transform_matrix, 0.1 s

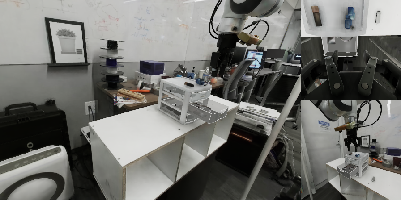R 587 -114 241, 2 -2 -100, 1 -100 2, 62. Camera 272 529 359, 71 -60 -38, -62 -78 8
matrix: 1.000 0.013 0.023 0.587 0.014 -1.000 -0.019 -0.114 0.023 0.019 -1.000 0.241; gripper: 0.062

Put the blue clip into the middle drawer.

matrix: 1.000 0.022 -0.003 0.656 0.022 -1.000 0.004 -0.112 -0.003 -0.005 -1.000 0.218
